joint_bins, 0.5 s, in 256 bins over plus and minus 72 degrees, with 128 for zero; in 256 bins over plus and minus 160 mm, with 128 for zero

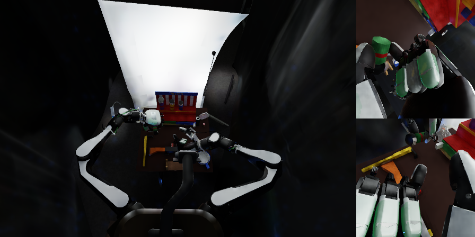R joints -27 -54 54 -112 39 -109, 408 -24 165, 89 31 -33, 45 -61 65, 39, tips 45 104 69, 47 40 74, 21 76 6, 35 74 -11, 48 72 -25. L joints 14 -69 92 104 -56 -22, 468 119 104, -41 -19 -89, 33 -94 5, 23, tips 31 -94 72, 31 -44 75, 20 -73 13, 36 -71 1, 49 -73 -16. Camera -101 -20 1123, 54 0 -84, 0 -100 1

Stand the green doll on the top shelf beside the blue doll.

127 129 123 112 127 125 127 128 128 128 128 128 128 128 128 128 128 128 128 128 128 128 113 123 117 160 126 91 0 128 128 128 128 128 128 128 128 128 128 128 128 128 128 128
